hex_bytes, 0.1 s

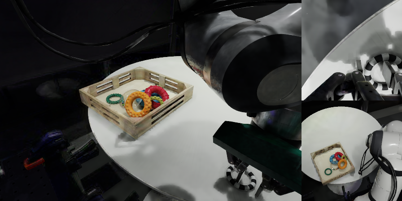R 208 347 223, 0 100 1, -68 0 73, 36. Camera 359, 0 53 84, 100 -1 0

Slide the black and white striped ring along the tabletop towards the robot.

80080080080080080097A
